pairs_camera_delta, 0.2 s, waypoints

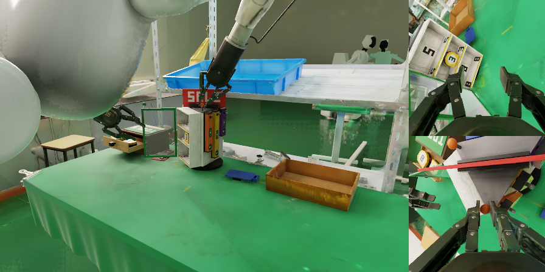R -4 -113 983, -42 74 53, 88 46 5, 16. L -239 -14 1006, 88 47 -11, -47 80 -37, 56. Camera 422, 0 -96 -28

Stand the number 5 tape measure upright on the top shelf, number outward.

R: position x=+0 y=+0 z=+0 grip=-1 | L: position x=-15 y=-2 z=+9 rotation rx=+6.4 ry=+4.9 rz=+6.0 grip=+1
